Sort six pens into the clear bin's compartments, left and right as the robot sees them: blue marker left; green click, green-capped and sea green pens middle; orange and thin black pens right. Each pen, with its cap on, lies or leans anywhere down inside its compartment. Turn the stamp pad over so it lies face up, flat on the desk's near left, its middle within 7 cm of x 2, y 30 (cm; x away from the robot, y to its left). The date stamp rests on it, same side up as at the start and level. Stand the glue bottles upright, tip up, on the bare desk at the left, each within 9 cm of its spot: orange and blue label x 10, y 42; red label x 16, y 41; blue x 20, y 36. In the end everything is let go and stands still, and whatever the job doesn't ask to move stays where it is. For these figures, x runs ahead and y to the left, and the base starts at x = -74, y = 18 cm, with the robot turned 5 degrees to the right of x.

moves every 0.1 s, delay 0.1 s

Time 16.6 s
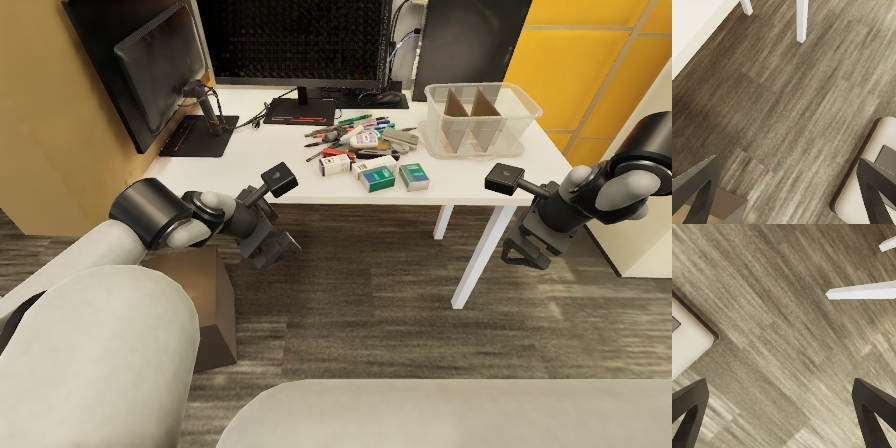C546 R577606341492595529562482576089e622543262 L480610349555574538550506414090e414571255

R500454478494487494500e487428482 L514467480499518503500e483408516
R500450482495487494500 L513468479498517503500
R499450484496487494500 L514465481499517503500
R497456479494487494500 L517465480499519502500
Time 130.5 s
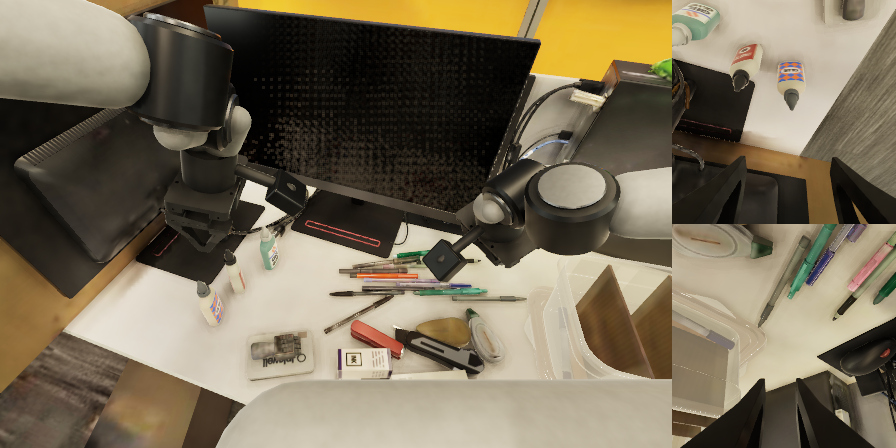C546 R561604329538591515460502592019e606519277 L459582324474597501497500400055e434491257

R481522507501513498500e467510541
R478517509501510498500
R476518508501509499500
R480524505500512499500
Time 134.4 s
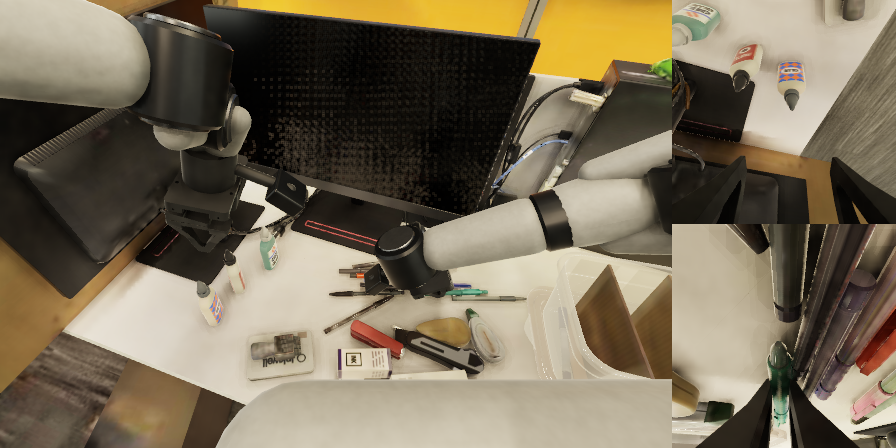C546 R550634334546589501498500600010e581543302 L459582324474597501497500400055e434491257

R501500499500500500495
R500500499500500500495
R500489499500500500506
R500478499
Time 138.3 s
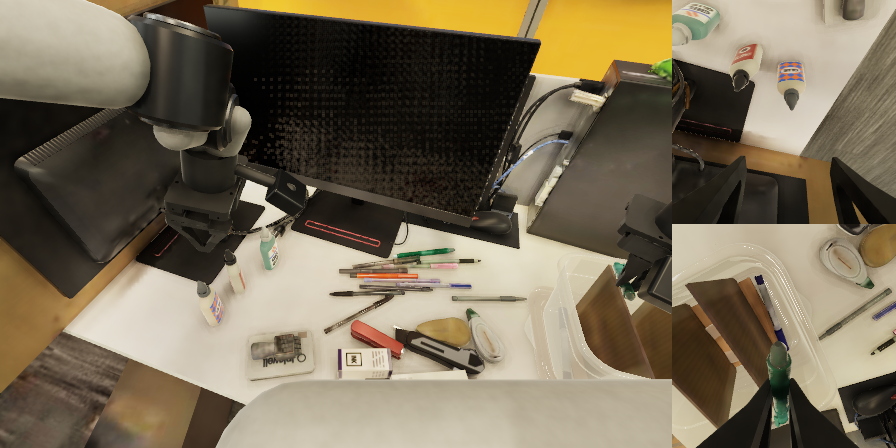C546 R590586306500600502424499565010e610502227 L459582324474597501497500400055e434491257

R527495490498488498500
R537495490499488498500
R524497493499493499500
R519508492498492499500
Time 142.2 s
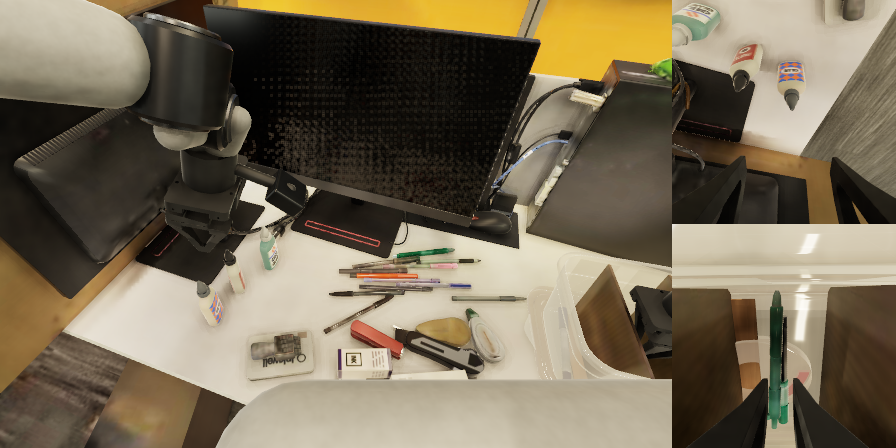C546 R610618299499600494403501526015e615510244 L459582324474597501497500400055e434491257

hold
R500478500500505501500
R500456500500510502500
R495447507502514501500
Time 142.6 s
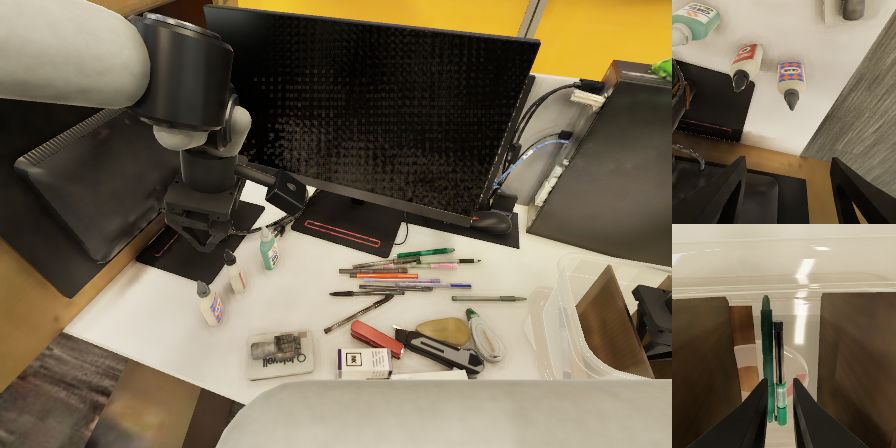C546 R609614298497600492405499530015e615509242 L459582324474597501497500400055e434491257

R486452511503515500500
R473473510502513501500
R469488514502513501500
R471494512501512501500
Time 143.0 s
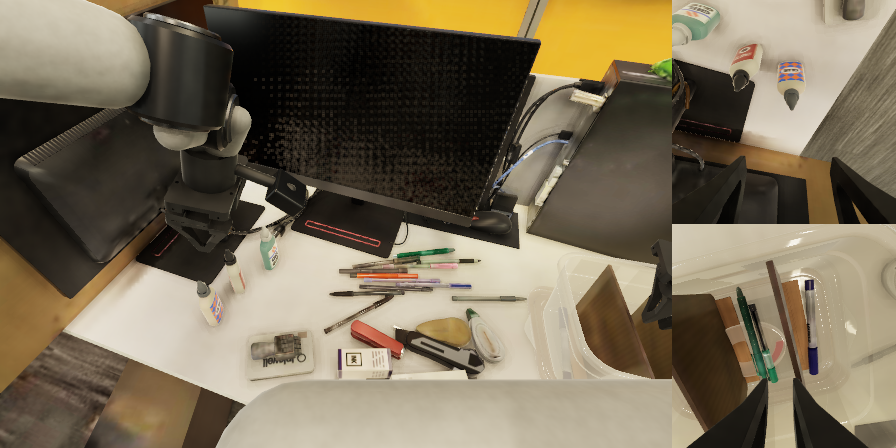C546 R601599302494600496413497549015e612504234 L459582324474597501497500400055e434491257

R470497510501511501500
R468498513501511501500
R466499512501510501500
R466499512501511501500
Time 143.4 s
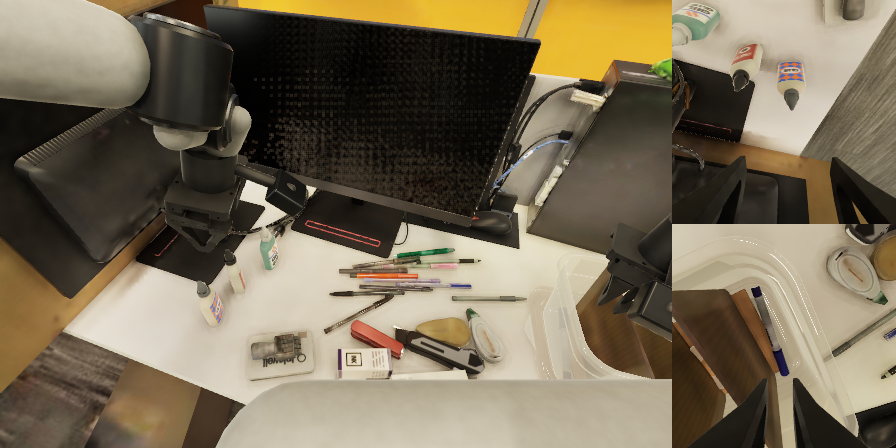C546 R589598307491600499423494564015e612505235 L459582324474597501497500400055e434491257

R466498512501512501500
R466498512501511501500
R465498512500510502500
R465499512500511502500
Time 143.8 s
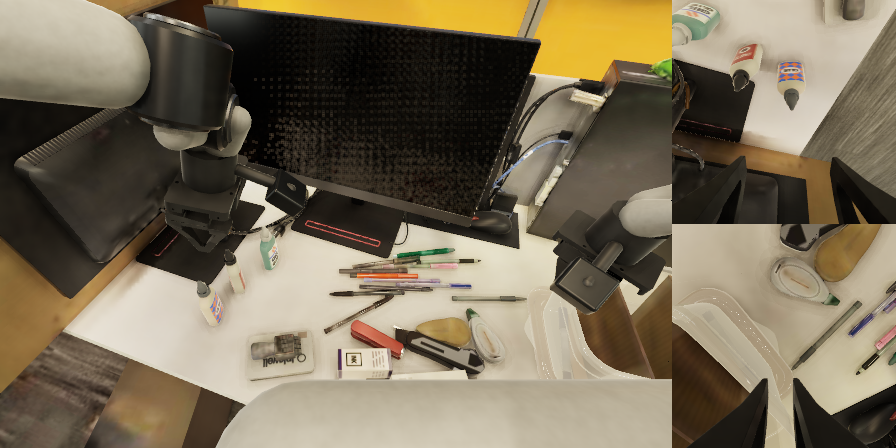C546 R574598313489599502437491577015e613506240 L459582324474597501497500400055e434491257

R466499512501510501500
R465500512501510502500
R464502513500511502500
R466503514501511502500
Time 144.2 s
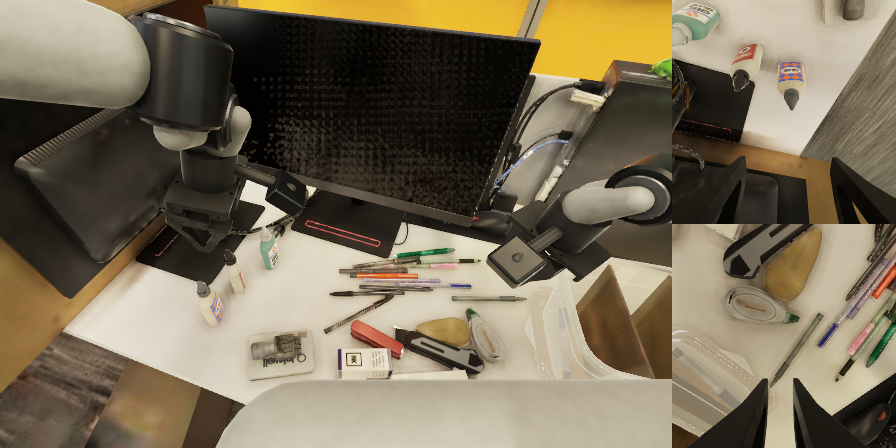C546 R563598318488599505450490586015e614508248 L459582324474597501497500400055e434491257

R467507516501510502500
R470512519501510502500
R472514520500510502500
R478518521500510502500e489514539
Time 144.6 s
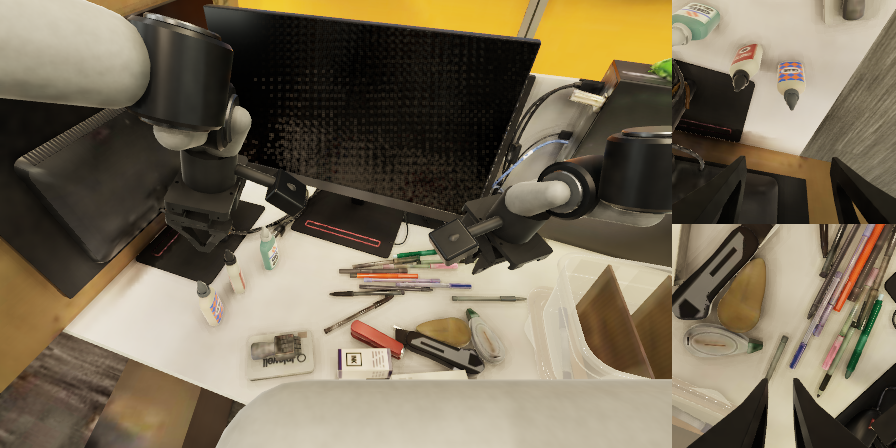C546 R549602326487599508467488593015e612514264 L459582324474597501497500400055e434491257

R481521523501510502500e487516537
R483521523501509501500
R482522523501509502500
R485526520500509502500
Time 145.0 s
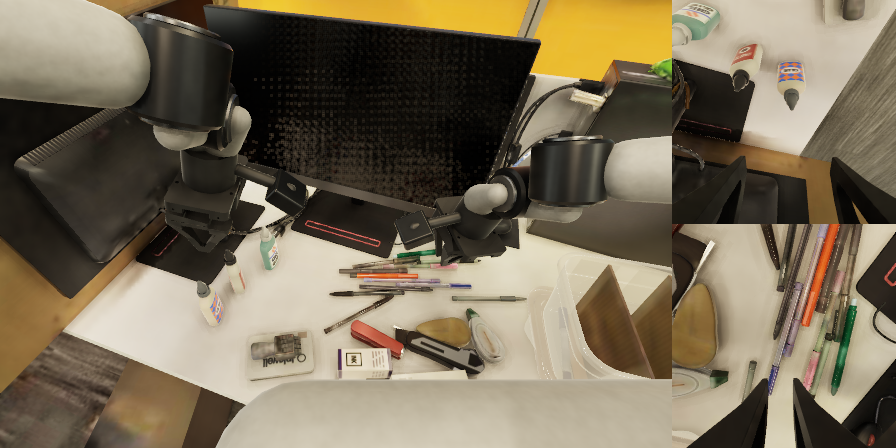C546 R543611336486598513480485597015e608522277 L459582324474597501497500400055e434491257

R487525517499509502500
R491515511499506501500
R494514506500504501500
R498516505500505501500
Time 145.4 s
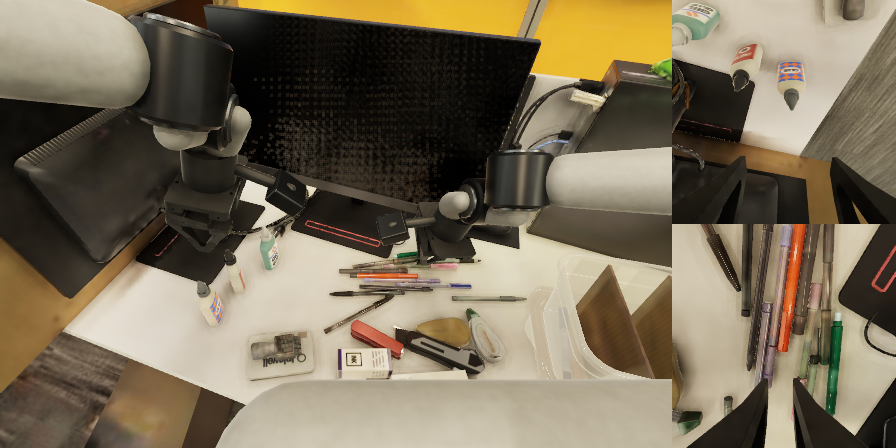C546 R539618341485598513489485598015e605530284 L459582324474597501497500400055e434491257

R500517504500505501500
R499513503500504500500
R499509503500503500500
R499508503500503501500
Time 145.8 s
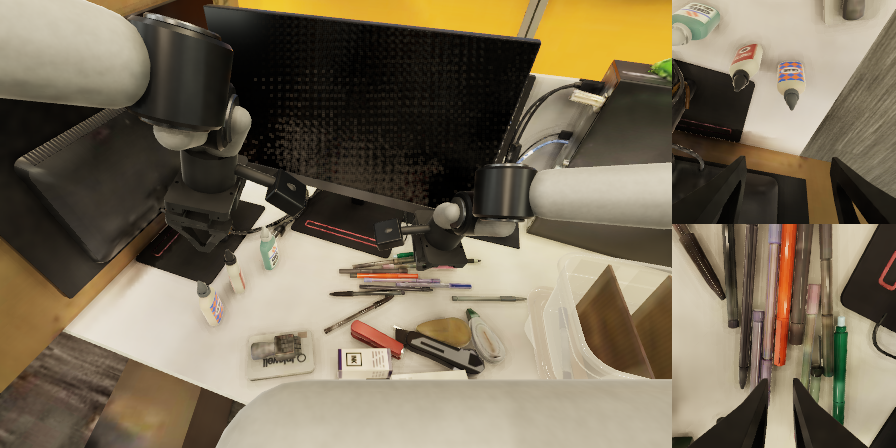C546 R539624342486598514494485599015e604534286 L459582324474597501497500400055e434491257

R500507502500503501500
R501507502
R500507503500503500500
R500506504
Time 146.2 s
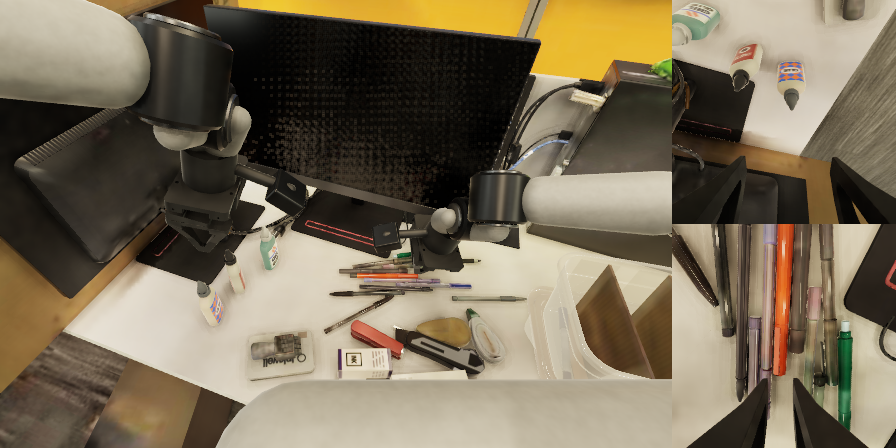C546 R539627343485598515497485599015e603537287 L459582324474597501497500400055e434491257

R500503501
hold
hold
hold
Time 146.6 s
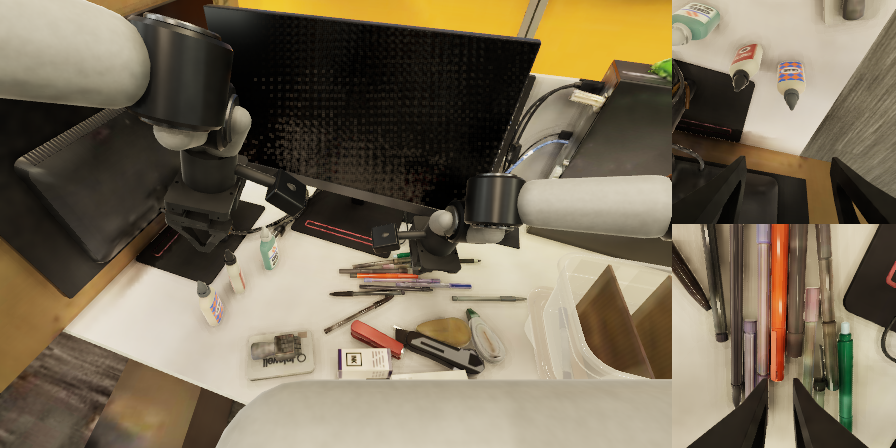C546 R539628343485598515498484599015e603539288 L459582324474597501497500400055e434491257

R501505502500502500500
R500509503
R500511502498502500500
R499509501
R499505501
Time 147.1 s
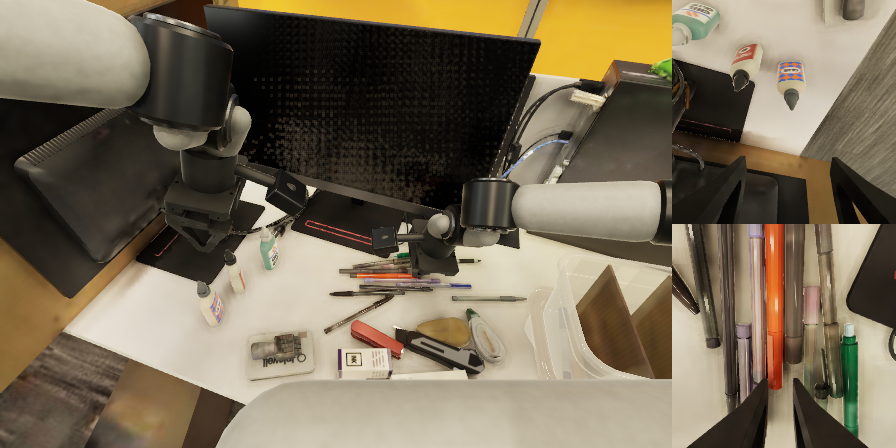C546 R539631344486598515500485599015e602541288 L459582324474597501497500400055e434491257

R499505500
R500506502
R500508502
R500507500
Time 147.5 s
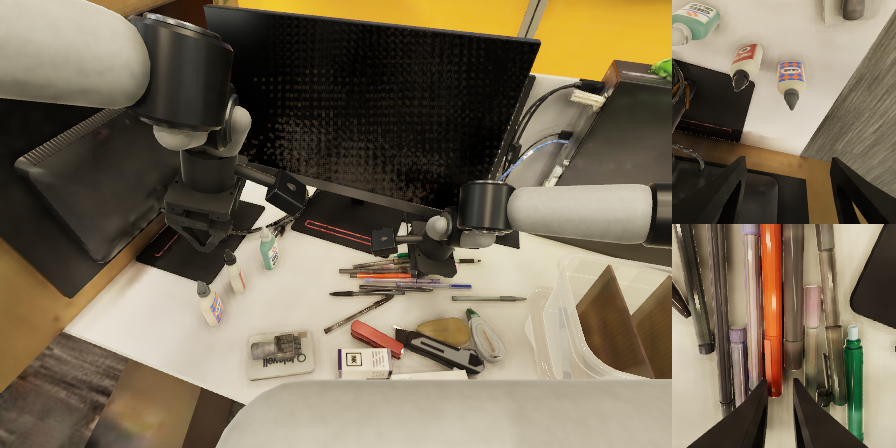C546 R539634344486598514502486599015e602542289 L459582324474597501497500400055e434491257

R498502500
R497500501
R497500501
R497500501
R498501501
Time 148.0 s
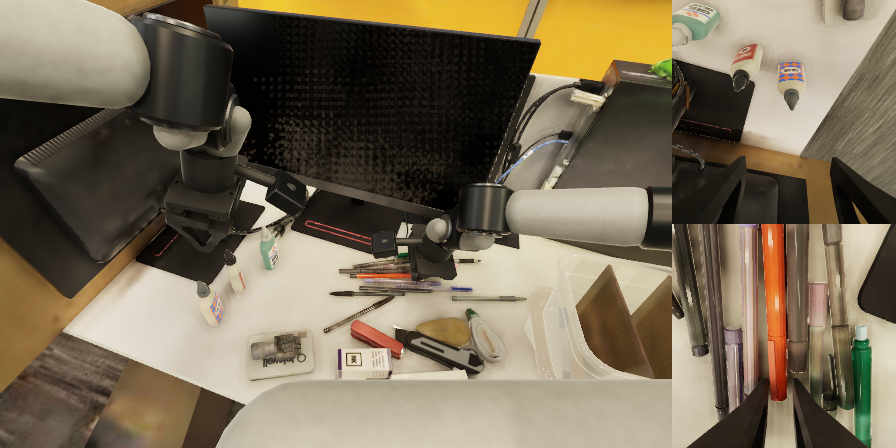C546 R539635344486598513502487599015e601543289 L459582324474597501497500400055e434491257

hold
hold
hold
R500500500500500500495
R500500500500500500495
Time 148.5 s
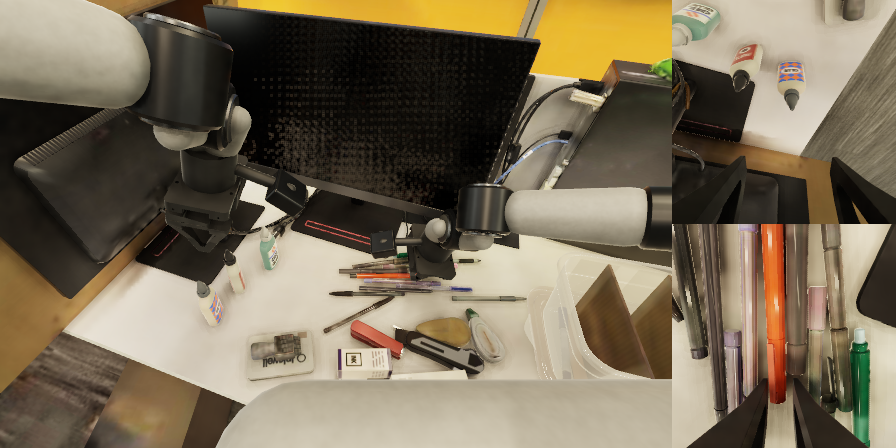C546 R539635344486598513501487599014e601543289 L459582324474597501497500400055e434491257

R500500500500500500495
R500500500500500500495
R500500500500500500495
R500500500500501500495
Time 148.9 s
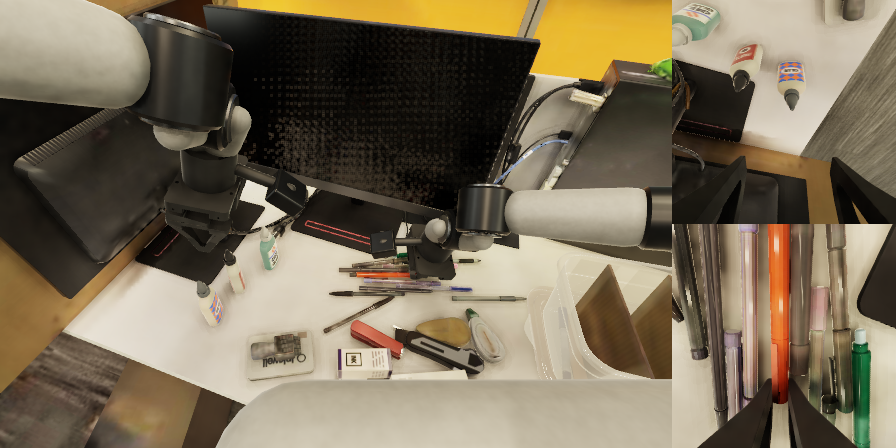C546 R539635344486598513501487599009e601543289 L459582324474597501497500400055e434491257

R500500500500501500495
R500500500500500500506
R500489498
R500478496
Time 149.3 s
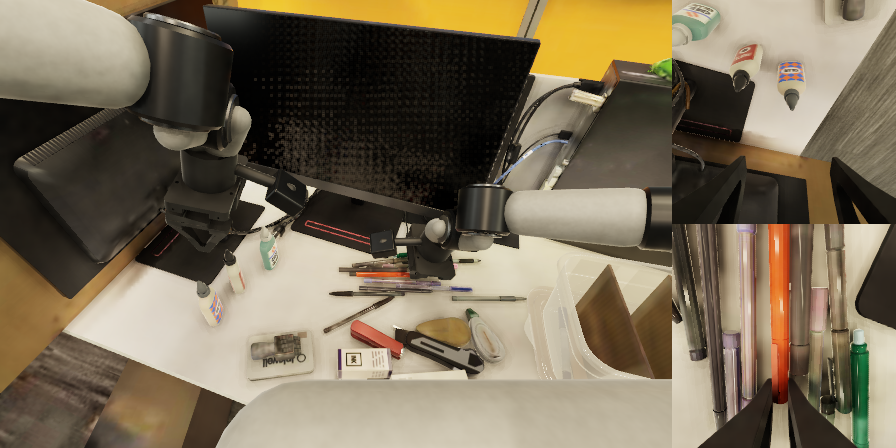C546 R539634344486598514501486599009e601542289 L459582324474597501497500400055e434491257

R500470497
R503469497
R504481498
R503492500
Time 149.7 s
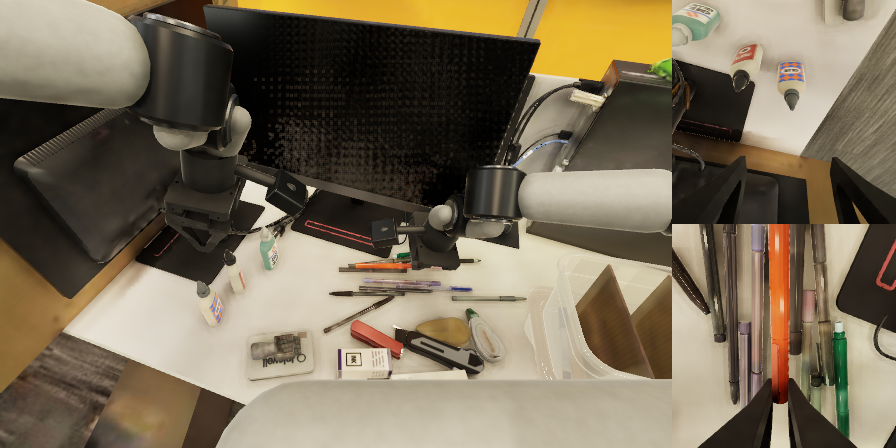C546 R538625343485598515500485599009e603537288 L459582324474597501497500400055e434491257

R502498499
R502499498
R502499498
R502499498
R502499499
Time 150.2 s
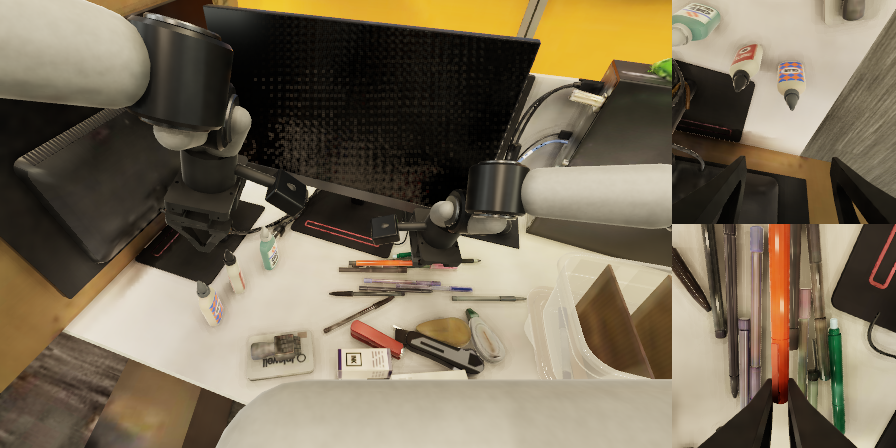C546 R538624343485598515501485599009e603536287 L459582324474597501497500400055e434491257

hold
hold
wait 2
R516486493501494498500
R532471486502488495500
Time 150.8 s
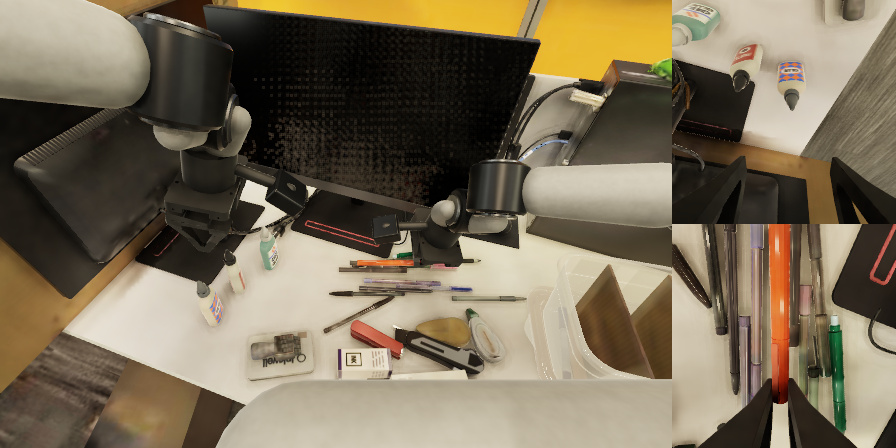C546 R539623342486598514500486599009e604534286 L459582324474597501497500400055e434491257

R543463488504485494500
R544462490504485494500
R543464487503485494500
R542464486504485494500
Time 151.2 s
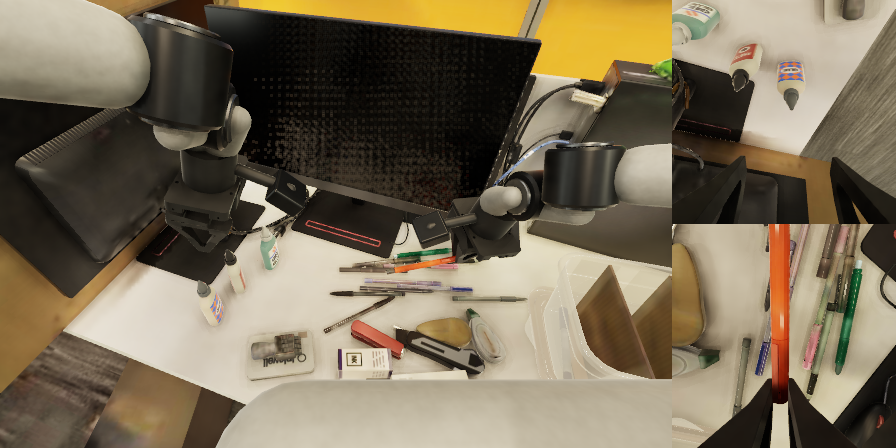C546 R556608334490599513475485596009e611517268 L459582324474597501497500400055e434491257

R545466486504485494500
R547470485503485494500
R544479488503488495500
R539486490502490495500
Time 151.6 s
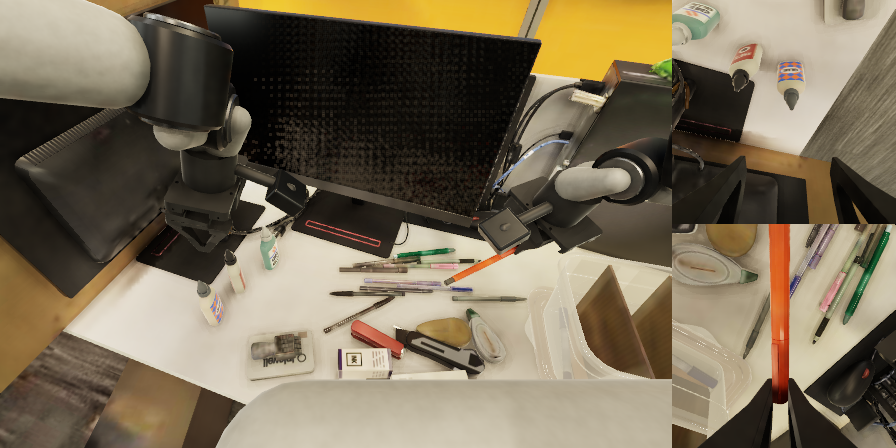C546 R573595329494598517454482587009e613507249 L459582324474597501497500400055e434491257

R538490490502491495500
R523494494501494497500
R525496495501494498500
R529496493501490497500
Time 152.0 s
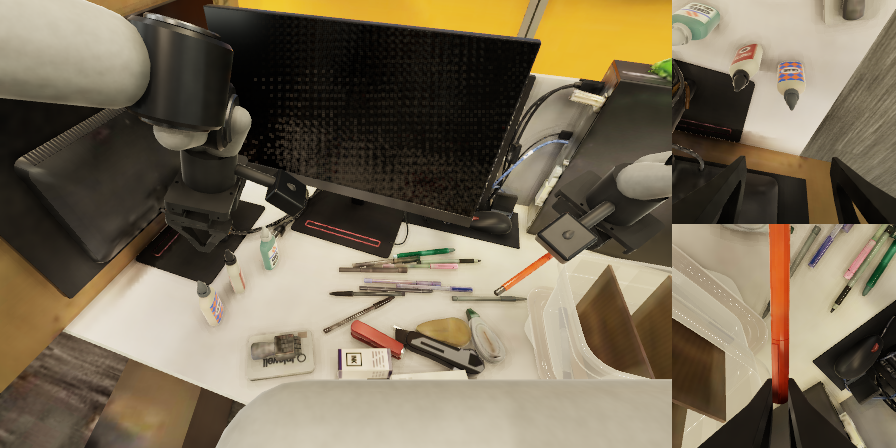C546 R583593326496598517446483582009e613505240 L459582324474597501497500400055e434491257

R540493492502491496500
R525494497502495498500
R523495497502494498500
R528495495502490497500
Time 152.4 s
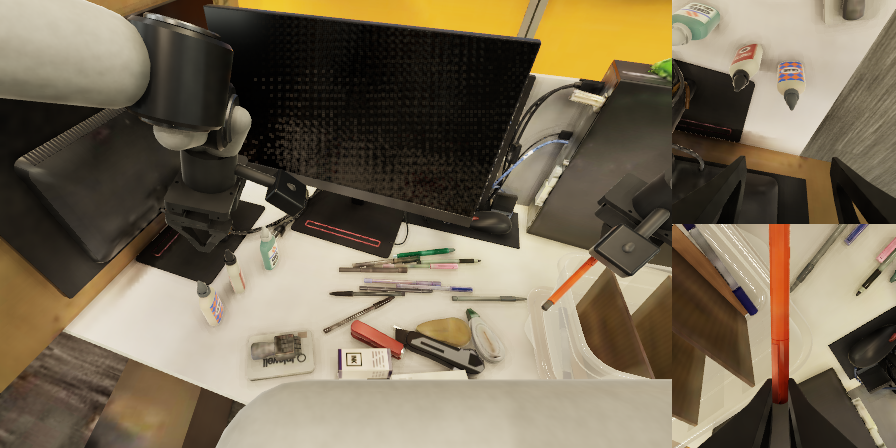C546 R594591323498598518437485576009e612504235 L459582324474597501497500400055e434491257

R538494493503490496500
R524497495502495497500
R522497494501494498500
R528495494501490497500
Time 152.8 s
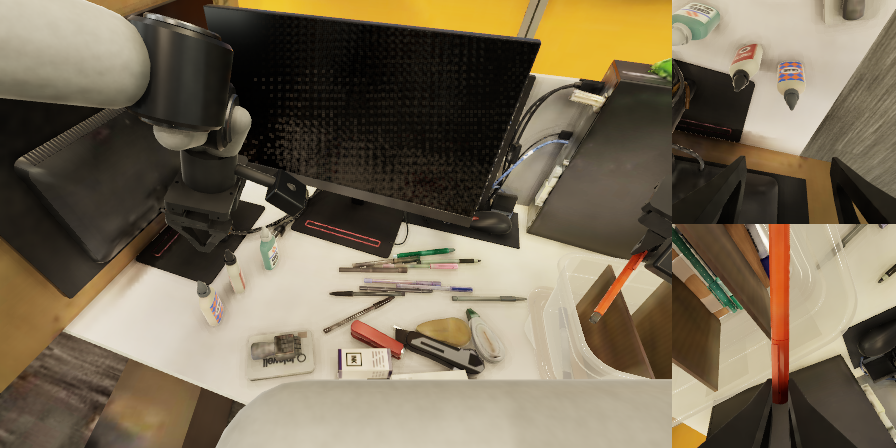C546 R605589321500598521428486568009e611503232 L459582324474597501497500400055e434491257

R539493493502490496500
R523497494501495498500
R521499493500494499500
R528497491500490498500
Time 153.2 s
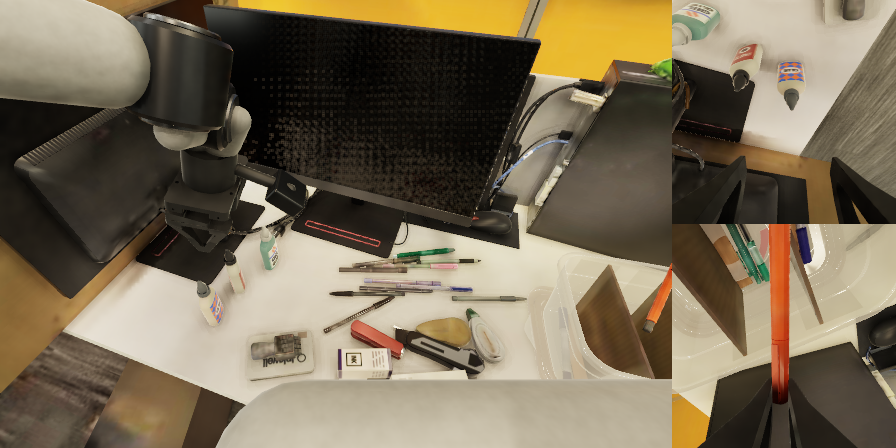C546 R616586319502597524420487559009e611503230 L459582324474597501497500400055e434491257

R538496490501491496500
R521499493500495498500
R518509492500492498500
R525517491500488497500
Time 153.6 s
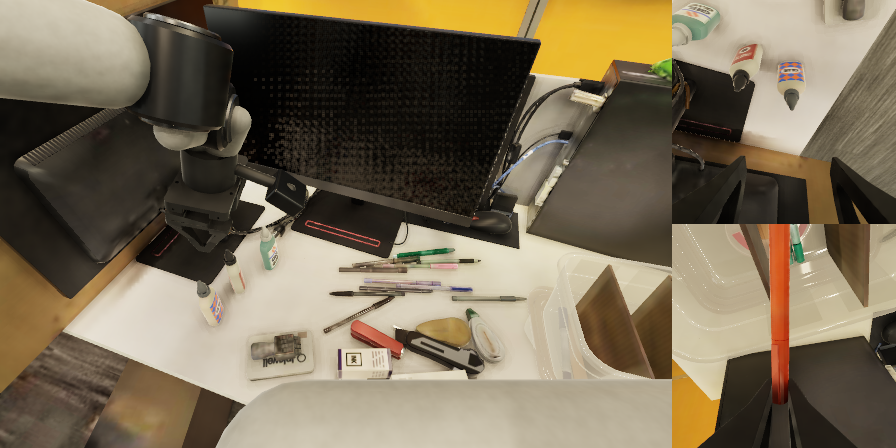C546 R627584317503596528412490547009e611503231 L459582324474597501497500400055e434491257

R527518489499490497500
R513528491499491498500
R503536496500491498500
R500542496499492498500
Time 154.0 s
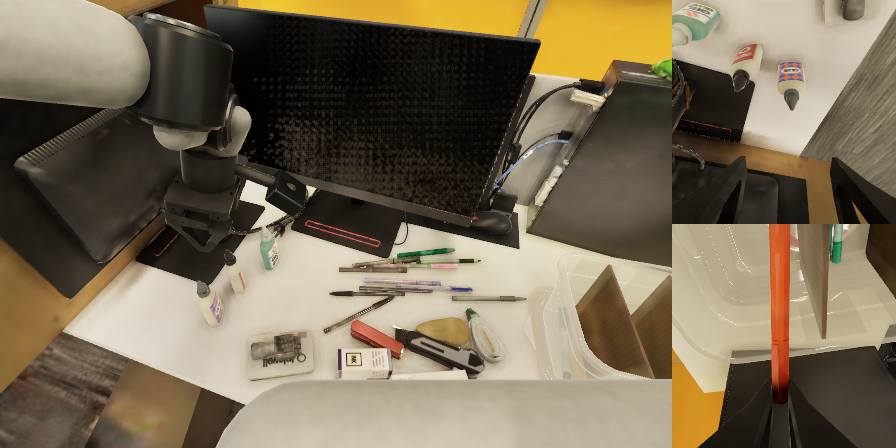C546 R635592314505596529407494537009e612504233 L459582324474597501497500400055e434491257

R498540498499492498500
R498535498499493499500
R498530497499495499500
R500525497499496499500
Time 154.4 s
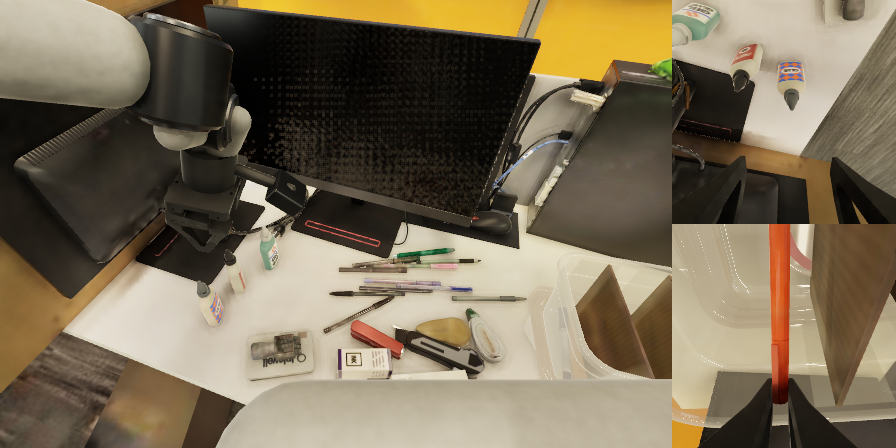C546 R635605315505595530404496527009e613507238 L459582324474597501497500400055e434491257

R500517497499497500500
R500515497
R500514497
R500514496
